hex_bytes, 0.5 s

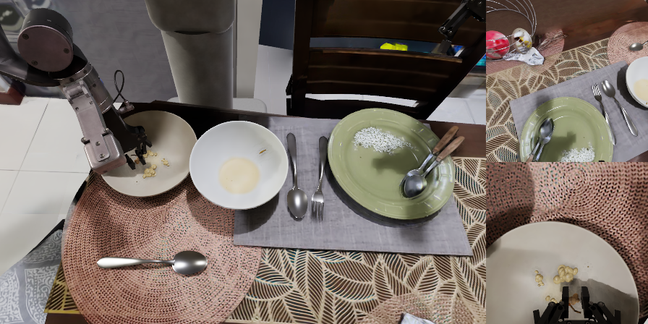R -203 512 264, 21 95 -23, -89 9 -44, 15. L 339 282 327, -22 82 -52, -92 -1 38, 71. Camera 552, 2 89 46, 100 -3 0

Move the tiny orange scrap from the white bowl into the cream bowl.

7DB817869800800800E22800800800800800800000
